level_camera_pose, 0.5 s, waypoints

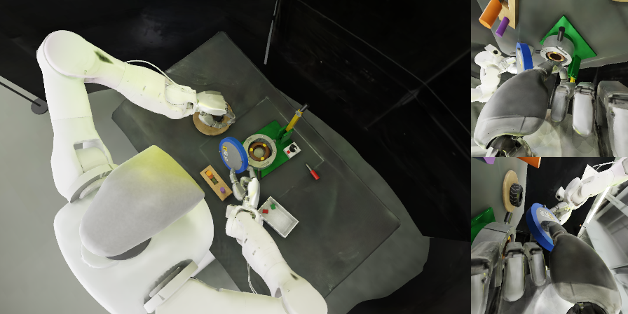R -16 960 194, -59 15 79, -75 -45 -48, 17, tips -47 -83 196, -44 -107 195, -27 -77 97, -7 -79 92, 11 -87 82. L -48 937 358, 37 90 -24, 82 -20 53, 3, tips -41 87 189, -43 97 188, -27 78 99, -5 80 94, 13 85 84. Camera 1119, -2 97 24, 100 2 0
R496740299441515579425455452017t500500500i500500500m500500500r500500500l500500500 L488734339537590476582480553003t500500500i500500500m500500500r500500500l500500500

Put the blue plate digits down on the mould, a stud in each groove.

R494731298441529575424513436000 L481733338528581448583507555008t499499501
